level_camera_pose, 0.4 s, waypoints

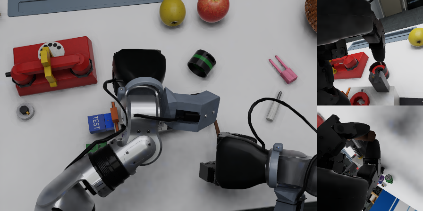R 126 726 147, -4 92 40, -98 4 -18, 15, tips 5 73 125, 4 95 121, -41 42 60. L -21 674 270, -12 99 -1, -18 -3 -98, 76, tips -2 -41 120, -5 -132 127, -40 -49 61. Camera 776, 0 94 34, 100 0 0
R531681287496592540402504482015t500500500i500500500m500500500 L495668317488599499482497402076t500500500i500500500m500500500

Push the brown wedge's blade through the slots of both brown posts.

R529684287494592540402502480000 L504661326495600498454496411082t500499500i500501500
